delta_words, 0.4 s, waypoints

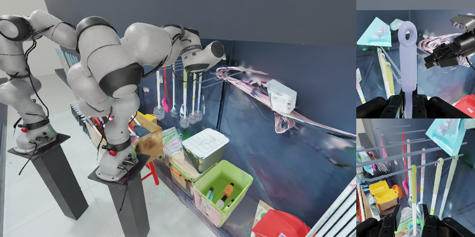R 92 242 1011, -20 47 86, 97 -1 24, 38. L -122 181 1018, 93 31 21, 21 1 -98, 12. Camera 1408, 0 50 87, 100 0 0

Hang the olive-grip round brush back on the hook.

R right 0 open 1 L right 46 down 57 near 6 ccw 3 close 12
